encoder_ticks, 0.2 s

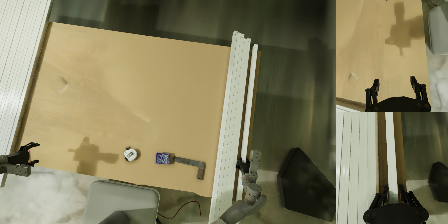R joints 20 45 10 -42 1 31 45, 482 -620 28, 59 1 -81, 2 -100 1, 25. L joints -33 107 61 -118 -26 -10 -35, 334 328 183, 38 -47 -80, -91 -3 -42, 71. Camera 360 -260 1466, 20 4 -98, 18 -98 0
2278,2560,2158,1574,2062,2406,2559,25,1668,3263,2739,711,1756,1938,1652,71

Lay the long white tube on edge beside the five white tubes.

2271,2559,2165,1566,2064,2410,2558,33,1667,3263,2739,710,1756,1938,1652,72
